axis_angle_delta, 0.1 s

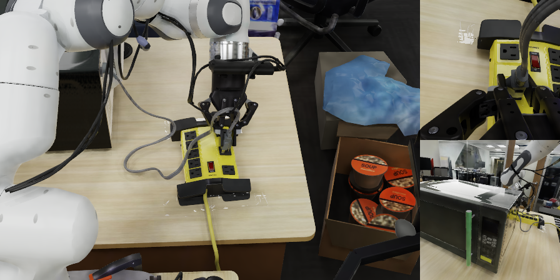R 402 -351 74, -68 5 -73, -10 98 16, 24. Camera -523 -258 1087, 68 -4 -74, -6 -100 0

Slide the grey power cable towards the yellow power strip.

position: 0.3 0.1 -1.2; rotation: -0.15 0.03 -0.99 0.7; gripper: 0.0
